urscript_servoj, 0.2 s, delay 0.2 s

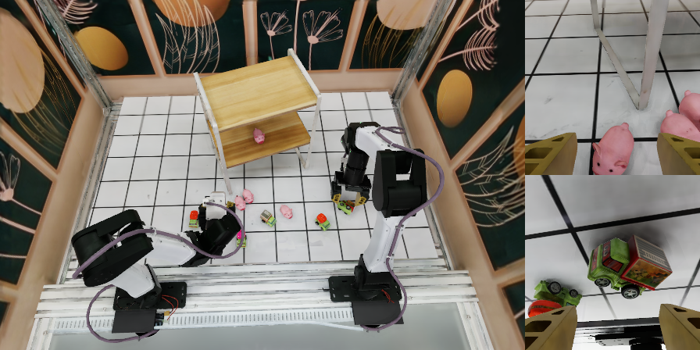R joints 2 111 77 -80 -5 9, 253 -287 59, -41 7 -91, -16 -99 0, 53. L joints -61 89 20 27 -52 -34, 255 114 60, 91 -2 -41, -2 -100 -1, 51. Camera -178 -9 967, 51 -2 -86, -3 -100 0
servoj([0.0405, 1.9413, 1.3452, -1.3888, -0.0788, 0.1545]) # right
rq_move(109) # right
servoj([-1.0612, 1.5512, 0.3446, 0.4762, -0.9071, -0.5957]) # left
rq_move(114) # left

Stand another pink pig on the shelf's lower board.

servoj([-0.0626, 1.9164, 1.3606, -1.4331, -0.2145, 0.4106]) # right
rq_move(103) # right
rq_move(115) # left
